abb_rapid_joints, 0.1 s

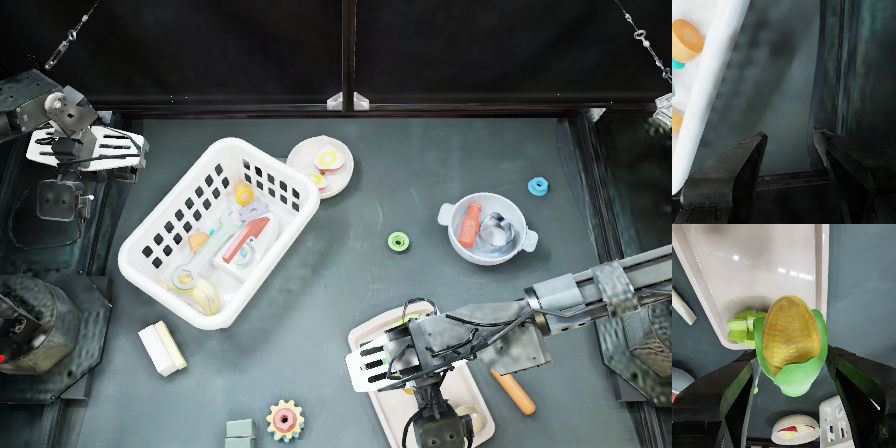R joints 12 12 9 -10 68 -90, -50 -65 113, 16 4 -99, -28 96 -1, 48. L joints 57 -22 41 3 68 149, 207 347 137, 6 1 -100, 6 100 1, 35. Camera -222 7 851, 44 1 -90, 1 -100 -1
T_ROB_R: MoveAbsJ [11.7,12.3,8.5,-9.7,68.3,-89.7], vmax, fine, tool0;
T_ROB_R: g_MoveTo 47.6;
T_ROB_L: MoveAbsJ [57.1,-21.8,41.2,2.8,67.9,148.7], vmax, fine, tool0;
T_ROB_L: g_MoveTo 35.2;

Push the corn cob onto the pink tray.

T_ROB_R: MoveAbsJ [15.4,11.0,13.9,-10.3,65.9,-80.7], vmax, fine, tool0;
T_ROB_R: g_MoveTo 40.0;
T_ROB_L: g_MoveTo 35.9;
